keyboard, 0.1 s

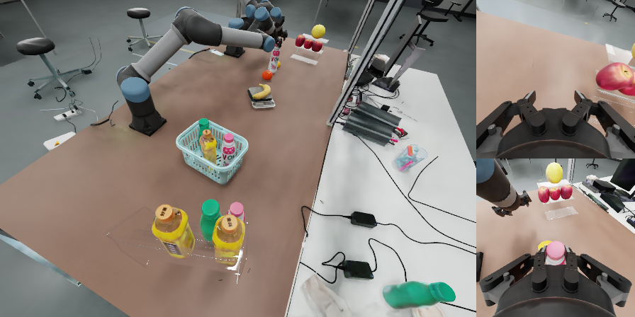R 308 550 1485, 53 70 47, 66 0 -75, 36. L 376 627 1794, 32 76 57, 94 -18 -28, 85. Camera 759, 5 78 63, 100 -7 0

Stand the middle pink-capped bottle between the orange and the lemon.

R> f1 z40 L> x1
